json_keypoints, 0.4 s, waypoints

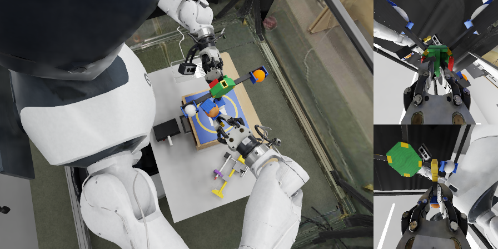R 291 -108 470, -32 91 -27, -89 -39 -23, 10. L 352 17 433, -2 -98 -20, 74 12 -66, 10. Camera 145 -257 1072, 8 25 -96, 95 -32 0
{"right": {"points": [329.9, -217.1, 502.2, 304.4, -102.6, 473.0, 277.9, -114.0, 466.3]}, "left": {"points": [353.8, 135.0, 456.1, 362.6, 19.1, 422.7, 340.5, 15.6, 442.5]}}

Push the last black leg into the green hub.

{"right": {"points": [354.3, -145.4, 552.4, 348.7, -26.4, 569.7, 328.9, -28.8, 567.9]}, "left": {"points": [353.8, 135.1, 456.1, 359.0, 18.6, 426.1, 344.2, 16.2, 439.4]}}
